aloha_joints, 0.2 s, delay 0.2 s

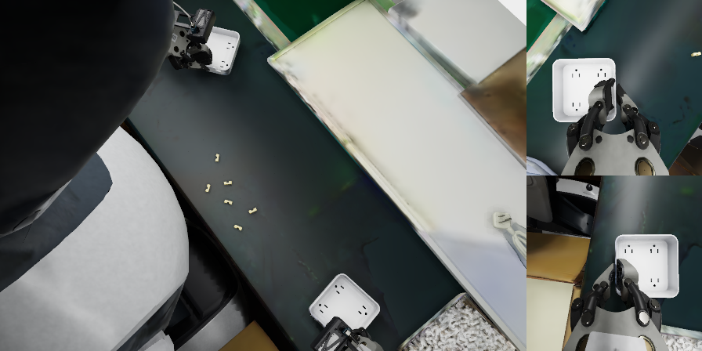R joints -153 21 98 -94 -75 -25 -38, 211 -315 52, -12 68 -72, 99 17 0, 2. L joints 96 -37 -79 -93 59 -40 -16, 354 306 51, 42 -55 -72, -80 -61 1, 2. Camera 140 -195 970, 17 22 -96, 79 -61 0
[1.674, -0.645, -1.377, -1.631, 1.029, -0.699, -0.286, 0.02, -2.676, 0.375, 1.714, -1.638, -1.314, -0.439, -0.669, 0.02]

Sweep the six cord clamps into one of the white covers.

[1.743, -0.568, -1.341, -1.691, 1.118, -0.730, -0.152, 0.00, -2.490, 0.203, 1.510, -1.900, -1.343, -0.396, -0.431, 0.00]
